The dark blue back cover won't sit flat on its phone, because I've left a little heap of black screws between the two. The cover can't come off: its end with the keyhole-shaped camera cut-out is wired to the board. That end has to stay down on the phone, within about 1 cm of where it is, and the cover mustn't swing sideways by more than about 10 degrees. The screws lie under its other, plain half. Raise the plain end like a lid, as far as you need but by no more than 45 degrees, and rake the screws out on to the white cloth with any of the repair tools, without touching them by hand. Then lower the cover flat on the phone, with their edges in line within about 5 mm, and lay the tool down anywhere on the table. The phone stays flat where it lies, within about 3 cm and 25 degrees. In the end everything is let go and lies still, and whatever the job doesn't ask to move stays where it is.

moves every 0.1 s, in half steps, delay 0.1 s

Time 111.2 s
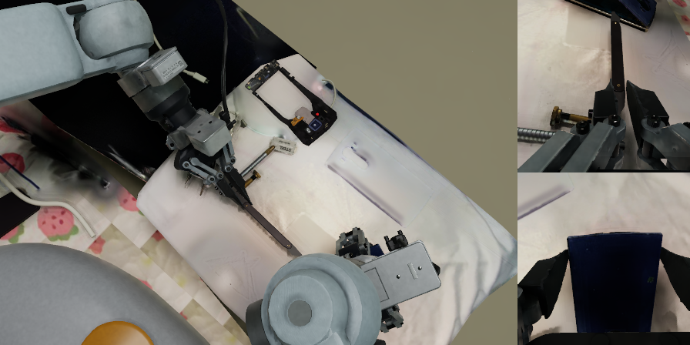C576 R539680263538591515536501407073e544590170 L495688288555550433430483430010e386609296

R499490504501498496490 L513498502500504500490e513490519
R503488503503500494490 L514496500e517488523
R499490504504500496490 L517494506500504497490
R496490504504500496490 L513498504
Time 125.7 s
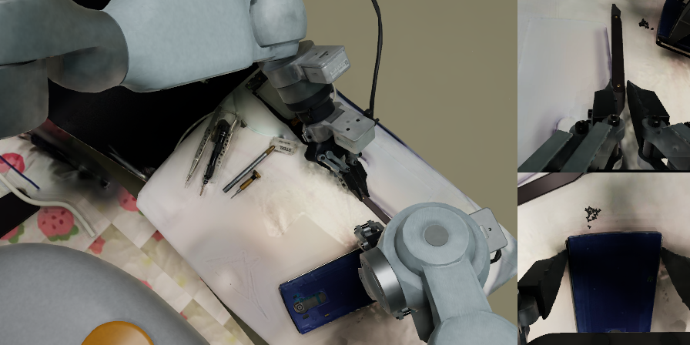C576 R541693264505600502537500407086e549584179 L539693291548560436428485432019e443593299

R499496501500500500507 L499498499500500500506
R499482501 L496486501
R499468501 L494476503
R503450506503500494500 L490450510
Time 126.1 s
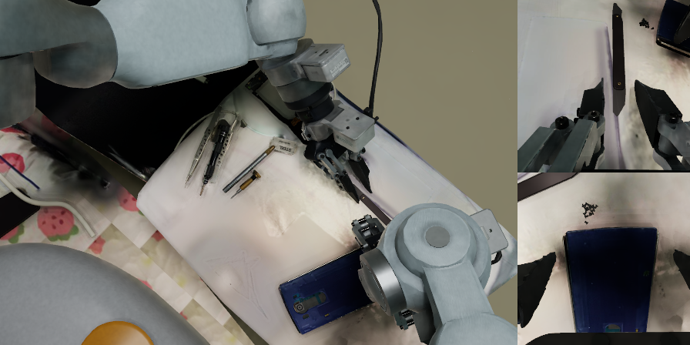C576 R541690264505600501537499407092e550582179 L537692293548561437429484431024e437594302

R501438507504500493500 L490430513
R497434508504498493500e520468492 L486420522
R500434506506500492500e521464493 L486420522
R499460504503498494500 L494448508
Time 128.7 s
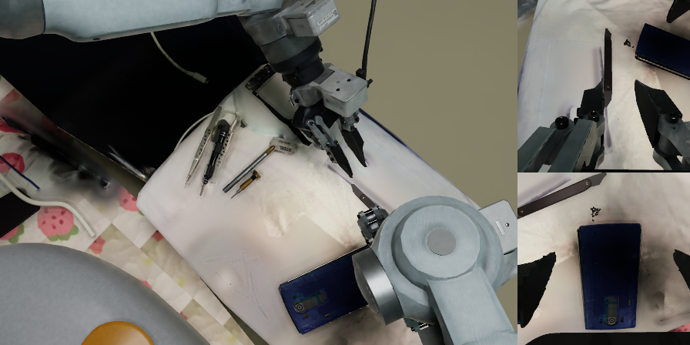C576 R541676264512599504537499407092e554576177 L533676298548560436428485432024e423593312

done
